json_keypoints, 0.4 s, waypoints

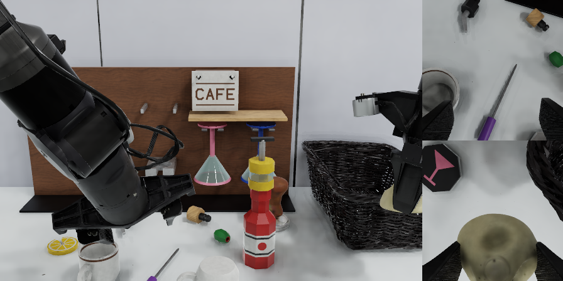R 316 -233 134, 0 16 -99, 77 -63 -10, 61. L 329 114 93, 68 -9 -73, 13 -96 25, 73. Camera -185 29 355, 96 -2 -28, -2 -100 0
{"right": {"points": [316.2, -252.6, 252.1, 284.7, -207.8, 137.9, 347.3, -258.5, 129.5]}, "left": {"points": [247.1, 125.4, 180.4, 334.7, 69.8, 104.3, 322.3, 158.8, 81.5]}}

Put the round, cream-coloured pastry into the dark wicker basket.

{"right": {"points": [360.6, -280.8, 276.9, 349.6, -233.7, 160.5, 405.7, -287.4, 159.3]}, "left": {"points": [233.0, 147.1, 145.3, 326.4, 124.5, 60.1, 304.5, 213.4, 61.6]}}
